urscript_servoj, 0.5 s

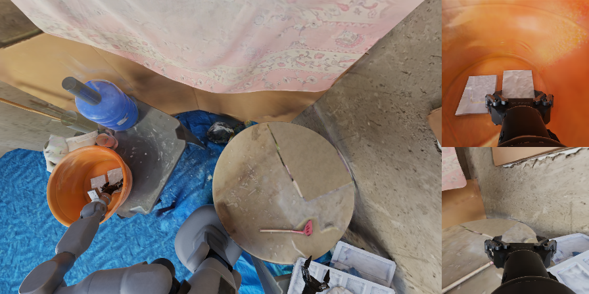R joints -118 68 57 128 33 -10 -9, 378 -370 216, 96 4 -27, 3 -100 -5, 102. L joints -17 47 113 -83 -101 2 4, -48 782 14, 32 45 -83, 82 -58 0, 94. Camera 385 260 1198, 13 11 -98, 63 -77 -1
servoj([-2.0560, 1.1841, 0.9936, 2.2379, 0.5821, -0.1829, -0.1649]) # right
rq_move(0) # right
servoj([-0.2939, 0.8246, 1.9648, -1.4460, -1.7590, 0.0292, 0.0765]) # left
rq_move(19) # left

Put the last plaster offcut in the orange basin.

servoj([-0.3026, 0.8214, 1.9731, -1.4398, -1.7576, 0.0275, 0.0753]) # left
rq_move(0) # left
